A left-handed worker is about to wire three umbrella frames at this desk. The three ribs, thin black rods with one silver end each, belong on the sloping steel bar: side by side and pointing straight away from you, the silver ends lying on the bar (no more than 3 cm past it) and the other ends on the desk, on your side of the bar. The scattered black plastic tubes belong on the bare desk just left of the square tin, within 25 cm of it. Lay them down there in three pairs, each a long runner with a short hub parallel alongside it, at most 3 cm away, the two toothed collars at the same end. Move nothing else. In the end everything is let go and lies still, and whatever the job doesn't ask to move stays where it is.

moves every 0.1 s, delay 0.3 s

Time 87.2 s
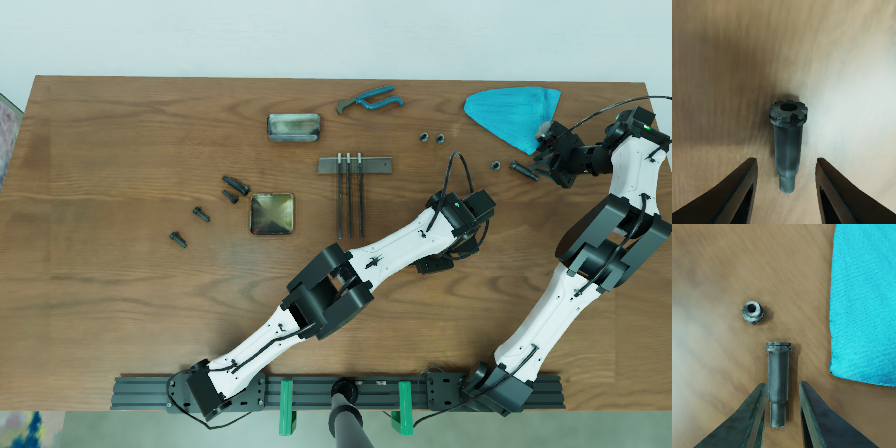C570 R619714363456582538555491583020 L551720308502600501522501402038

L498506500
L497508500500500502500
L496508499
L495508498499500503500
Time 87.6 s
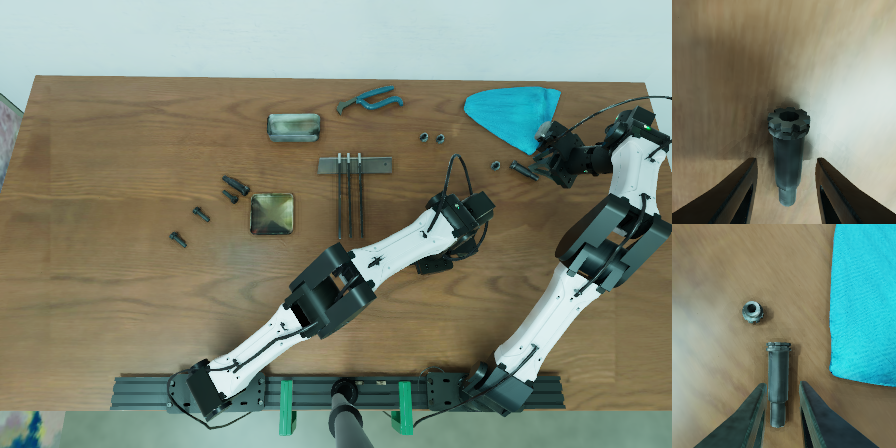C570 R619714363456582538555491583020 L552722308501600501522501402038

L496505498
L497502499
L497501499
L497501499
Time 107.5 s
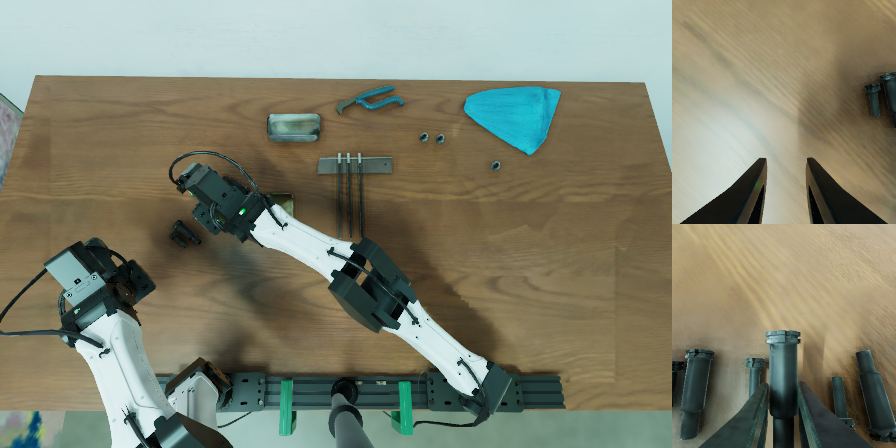C570 R434714338447573543563500578017 L404698289468588536576501565025

R499506500
R499512500
R500517500499499499490
R502518499
R502518498498499498490
R501514499
R501511499
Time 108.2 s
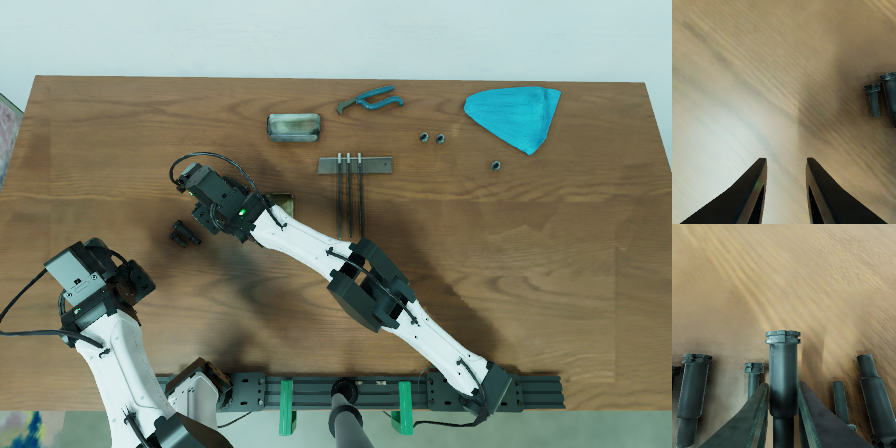C570 R433717339446573543563500578017 L404698289468588536576501565025

R500512499
R502512499
R503516498498499497490
R503517497498499497490
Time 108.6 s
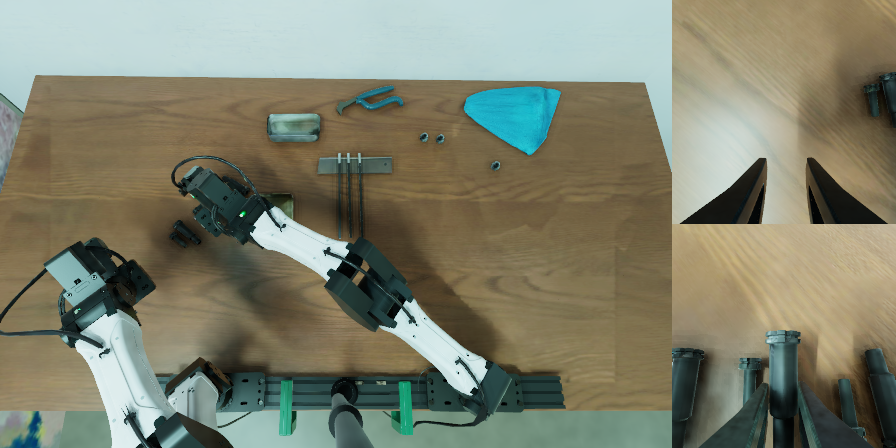C570 R433718339446572543563500578017 L404698289468588536576500565025

R503514498
R502508498
R502504499
R502504499
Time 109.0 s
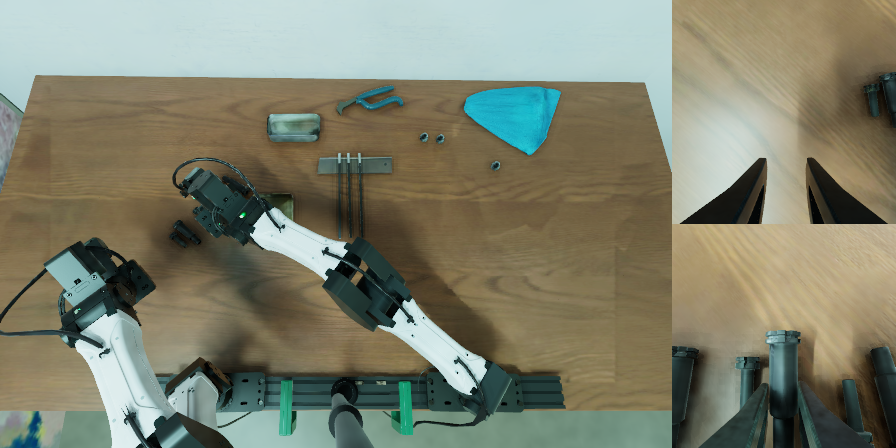C570 R433721339447573543563500578017 L404698289468588536576500565025

R502504499
R502504499
R501504499
R501504499
R501504499
R501502499
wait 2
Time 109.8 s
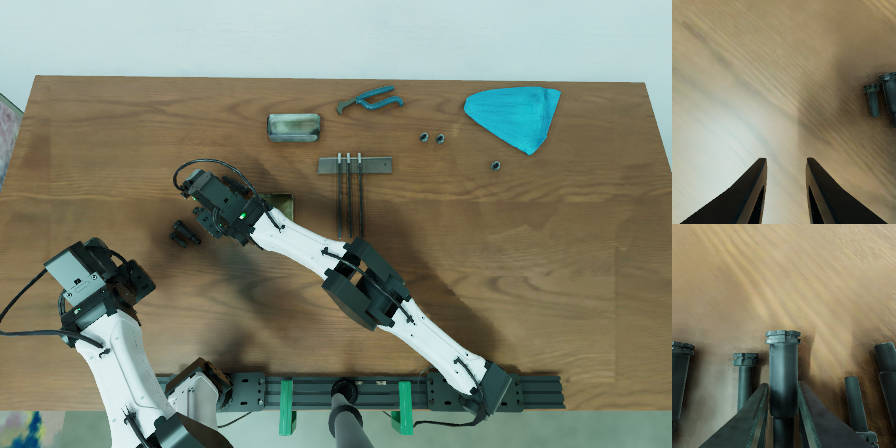C570 R434723338448574542563500578017 L404698289468588536576500565025

hold
R501501500500500500514
R501501500500500500508
R501501500500500500505
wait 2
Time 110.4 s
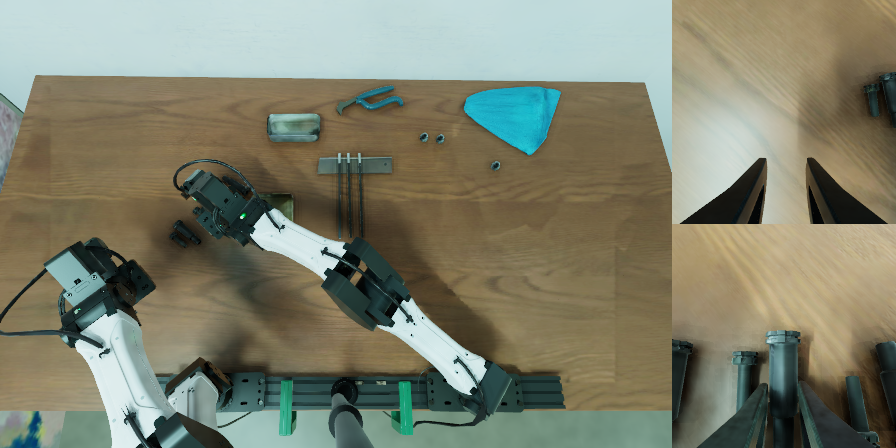C570 R434723338448574542563500578027 L404698289468588536576500565025

hold
hold
R500495500
R500489500
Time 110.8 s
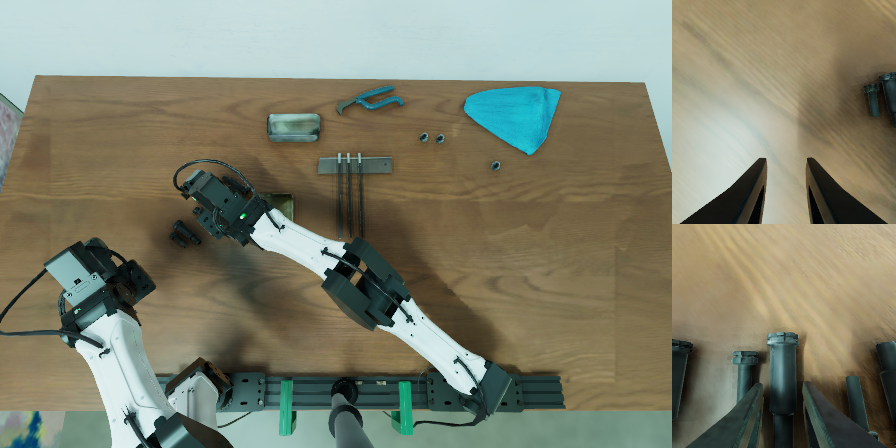C570 R434723338448574542563500578024 L404698289468588536576500565025

R499481500501500502500
R499472501501500503500
R500458500502500504500
R500443499503500505500
R504432496504500506500
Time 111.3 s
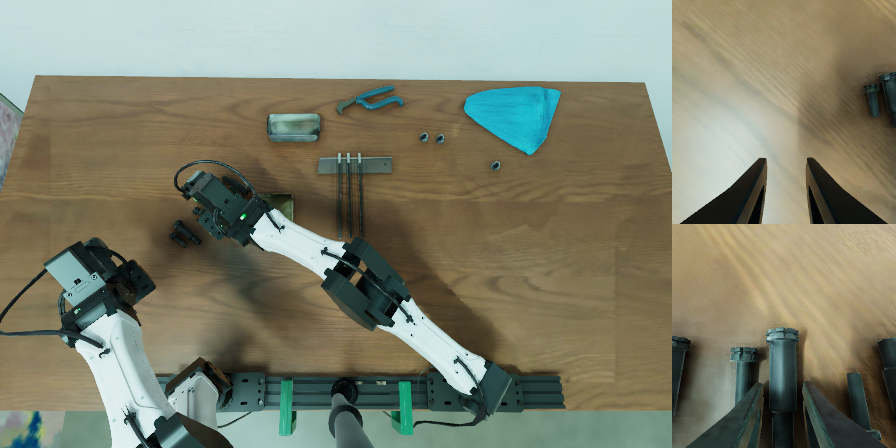C570 R434724338448575542562500578024 L404698289468588536576500565025

R508426493504500506500
R516433487503499505500
R522444482502499503500
R526457478501499501500
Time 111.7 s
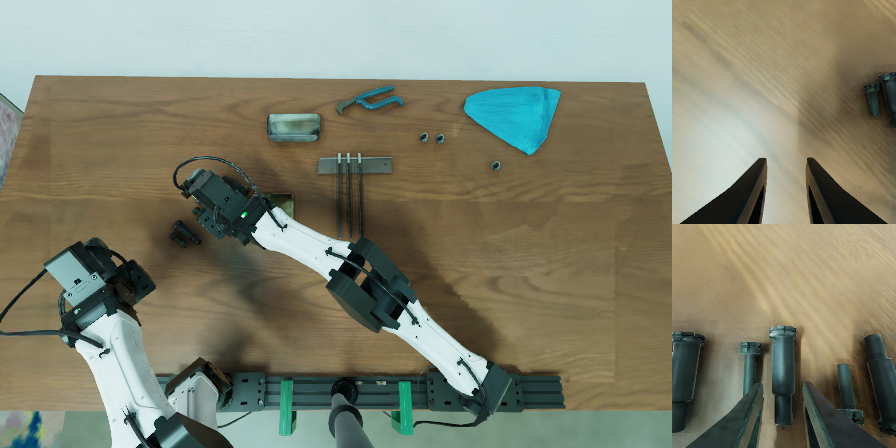C570 R436715336448574542562500578024 L404698289468588536576500565025

R527465476501498501500
R527470475501498500500
R527473474500498500500
R527474473500498500500
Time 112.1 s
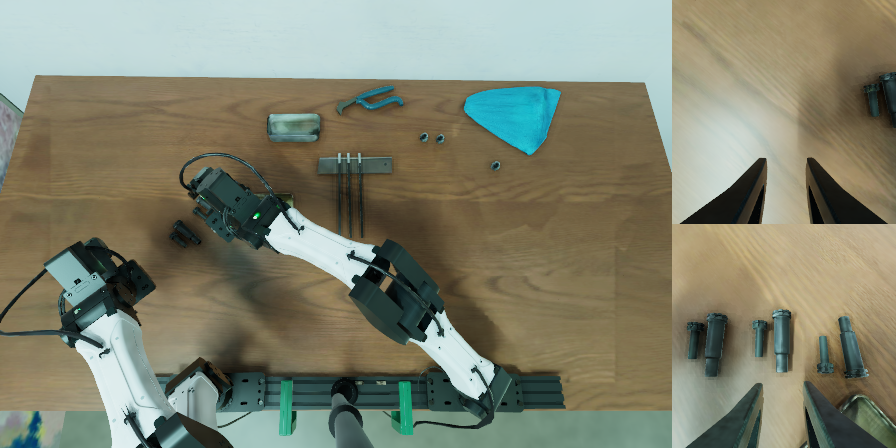C570 R446706329449576540562500579024 L404698289468588536576500565025

R526474472500497501500
R525475472500497501500
R525476472500497501500
R525478471500497500500
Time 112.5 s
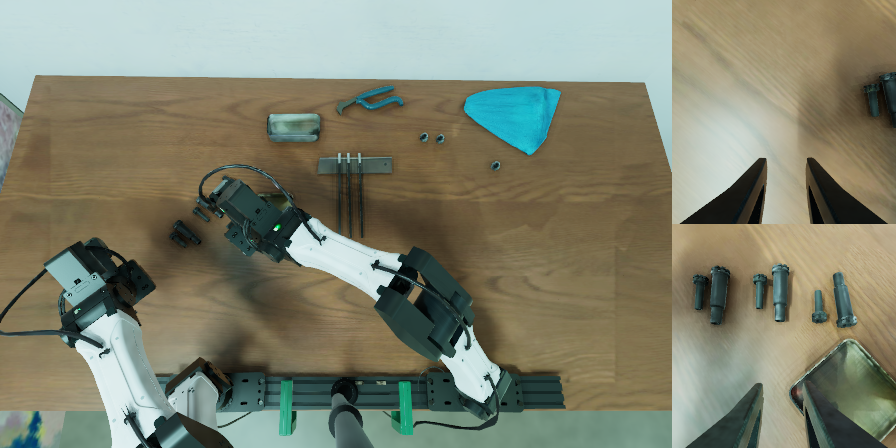C570 R458705321453580537561499579024 L404698289468588536576500565025

R526479471500497500500
R526481470500497500500
R528482470500497499500
R528484470499496498500
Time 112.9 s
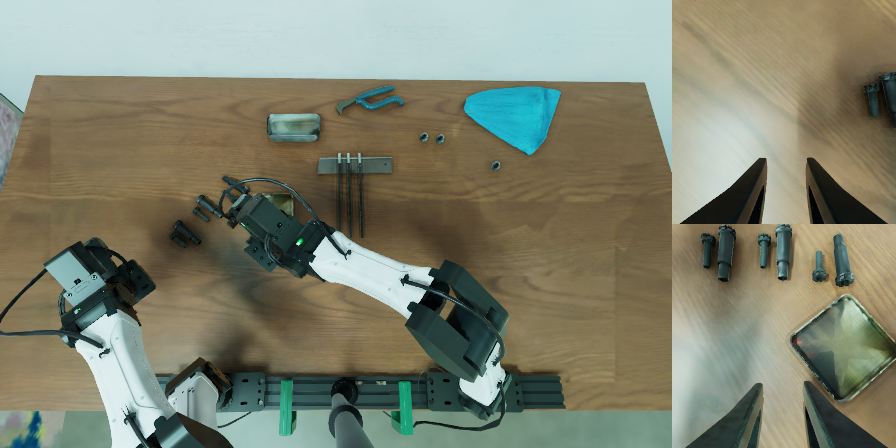C570 R467703313455582534560499580024 L404698289468588536576500565025

R529485470499496498500
R526486472499497499500
R522487475499497499500
R518488479
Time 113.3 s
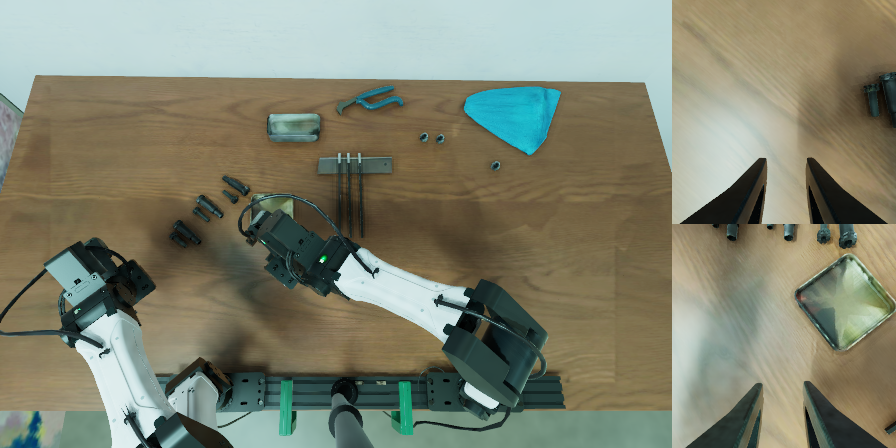C570 R479702303458585531557499582024 L404698289468588536576500565025

R511489486
R509489487500498501500
R508490488
R509490487500498500500
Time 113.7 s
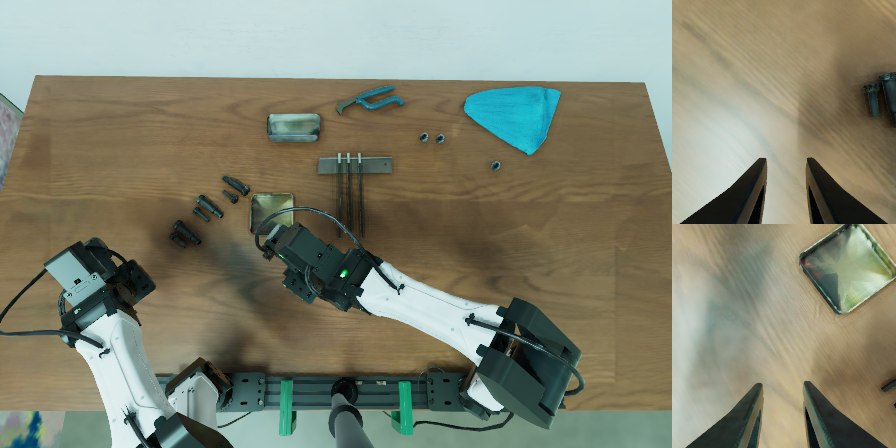C570 R486701297459587529556499583024 L404698289468588536576500565025

R507490488
R506490489500498501500
R506490490
R507490490500498500500
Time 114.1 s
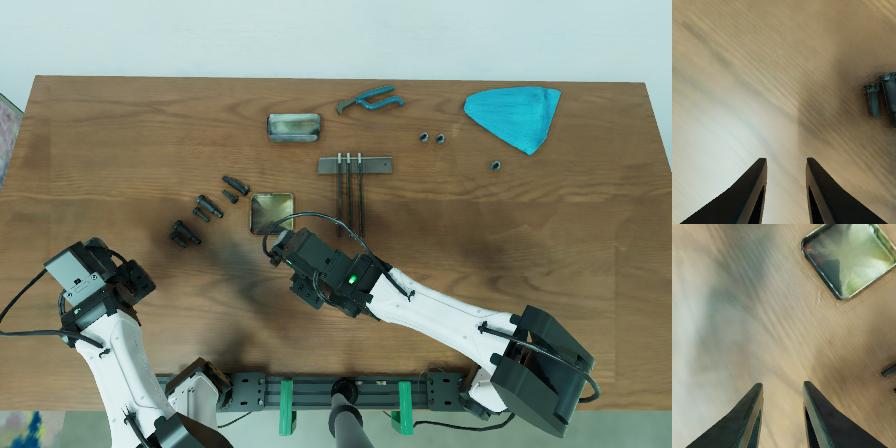C570 R488701295460587528556499583024 L404698289468588536576500565025

R506490491
R503491493
R501491494
R501492495
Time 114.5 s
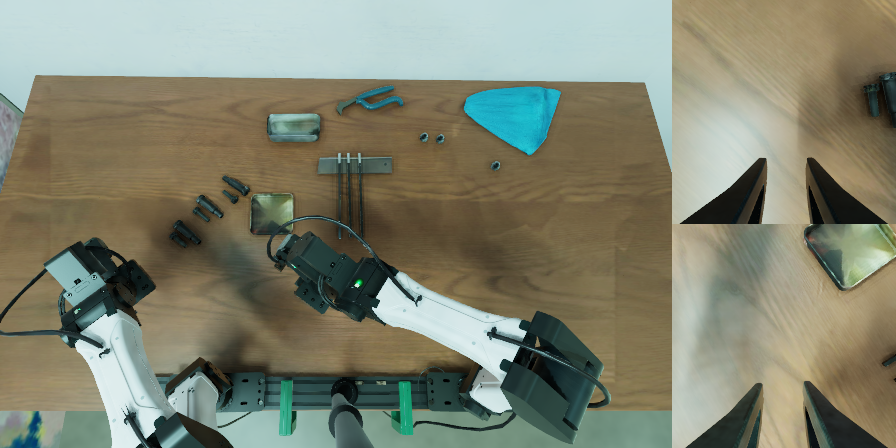C570 R491700293461588527555499583024 L404698289468588536576500565025

R501491495
R500491495
R500491495
R499492497
R500496498
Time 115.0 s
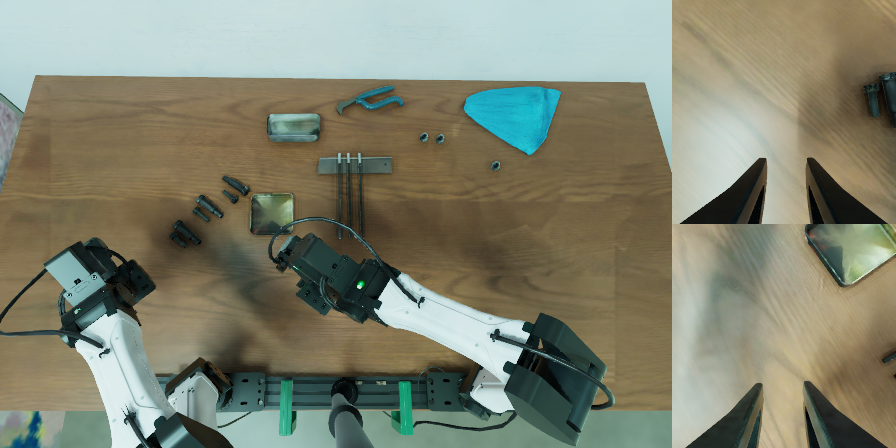C570 R491700292461588527555499584024 L404698289468588536576500565025

hold
hold
hold
hold
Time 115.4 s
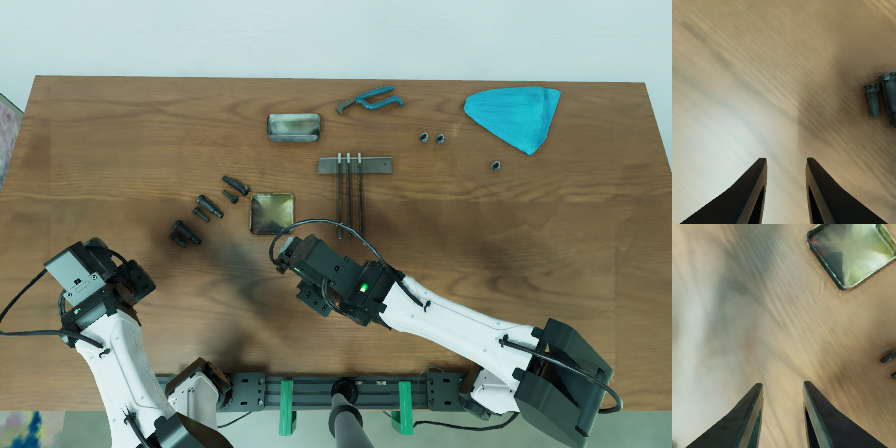C570 R491698291460587527554499584024 L404698289468588536576500565025

hold
hold
hold
hold
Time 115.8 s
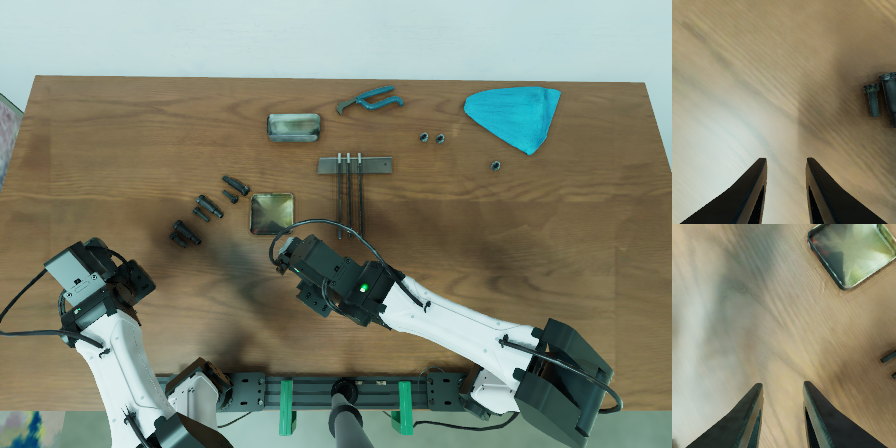C570 R491698291460587527554499584024 L404698289468588536576500565025

hold
hold
hold
hold
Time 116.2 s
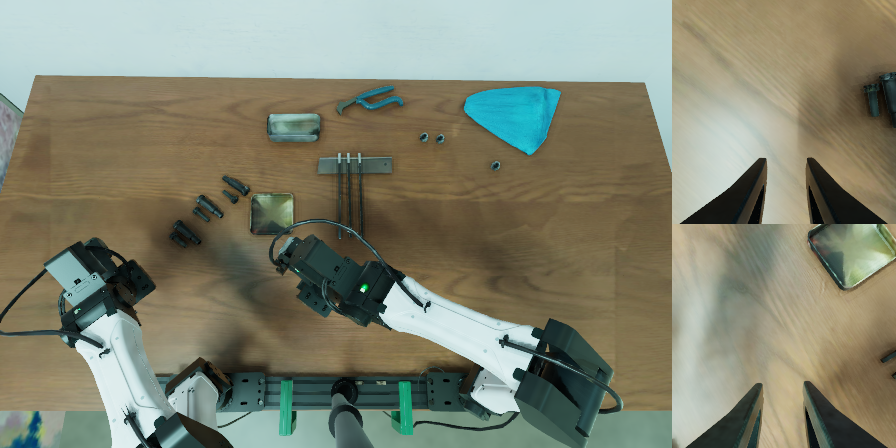C570 R491698291460587527554499584024 L404698289468588536576500565025

hold
hold
hold
hold
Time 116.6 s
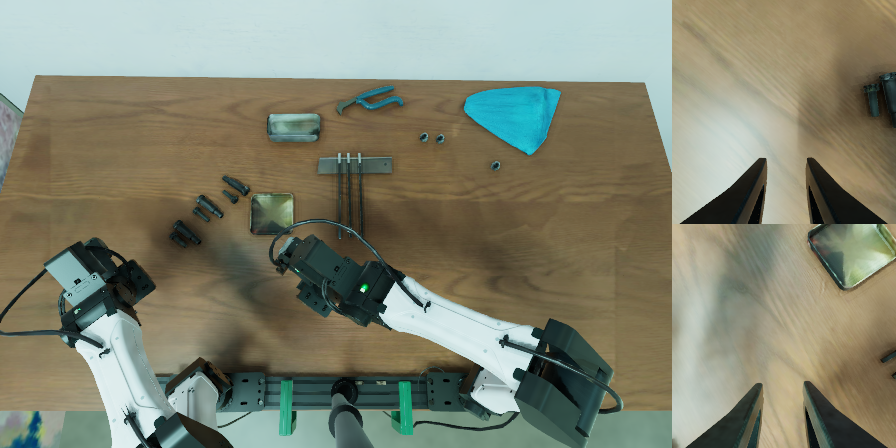C570 R491698291460587527554499584024 L404698289468588536576500565025

done
